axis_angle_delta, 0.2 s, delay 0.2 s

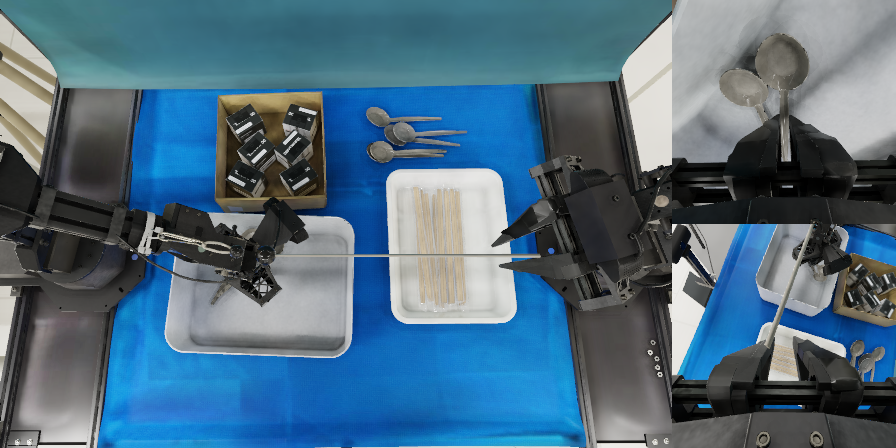R -58 -187 343, -12 65 -75, 96 27 8, 20. L -24 176 31, 7 7 -100, -74 -67 -10, 8. Camera -157 6 832, 26 1 -96, 0 -100 -1

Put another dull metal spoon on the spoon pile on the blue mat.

right position: -6.1 0.3 3.3; rotation: 0.30 0.64 0.71 9.6; gripper: 2.0
left position: 0.5 -1.3 11.2; rotation: -0.60 0.03 0.80 1.9; gripper: 0.0
